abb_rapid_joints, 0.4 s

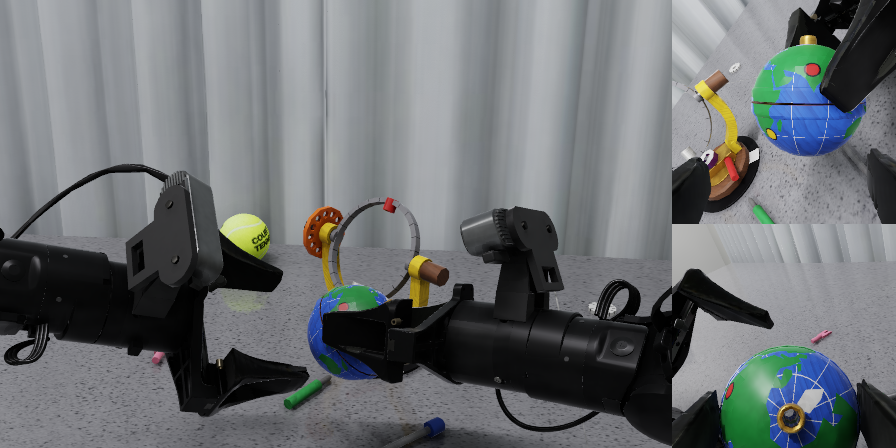R joints 28 74 -24 -49 -52 54, 241 -35 124, 44 89 -14, 83 -46 -32, 72. L joints -38 66 -30 60 -22 -20, 235 34 122, 53 -78 -34, -80 -31 -52, 84. Camera -311 -83 391, 94 12 -32, 13 -99 0
T_ROB_R: MoveAbsJ [27.9,74.4,-24.1,-49.4,-51.7,53.8], vmax, fine, tool0;
T_ROB_R: g_MoveTo 72.2;
T_ROB_L: MoveAbsJ [-37.9,66.5,-30.5,60.3,-21.5,-19.8], vmax, fine, tool0;
T_ROB_L: g_MoveTo 83.6;

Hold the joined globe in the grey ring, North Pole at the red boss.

T_ROB_R: g_MoveTo 32.1;
T_ROB_L: MoveAbsJ [-37.9,67.4,-30.8,61.3,-27.2,-19.7], vmax, fine, tool0;
T_ROB_L: g_MoveTo 84.6;
